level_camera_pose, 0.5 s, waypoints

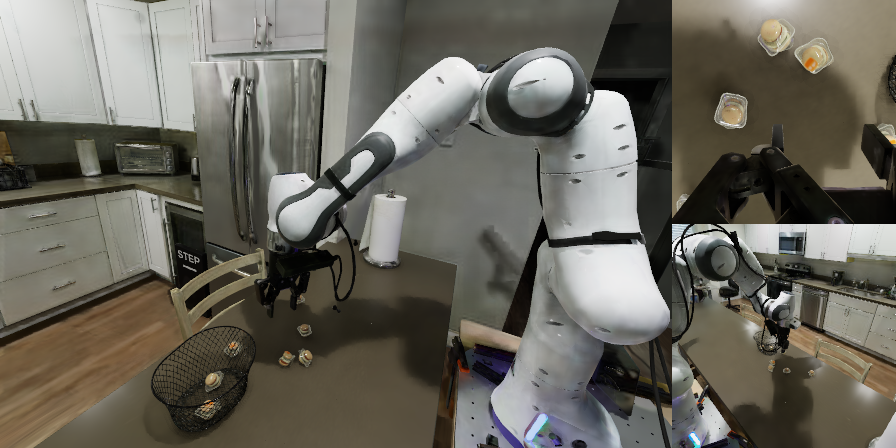R -104 447 578, -2 100 -8, -78 -6 -63, 61. Camera 575, 3 34 94, 100 -8 0
R474612395498600492422494437061

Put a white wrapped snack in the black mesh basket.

R488624409500600500411500454060
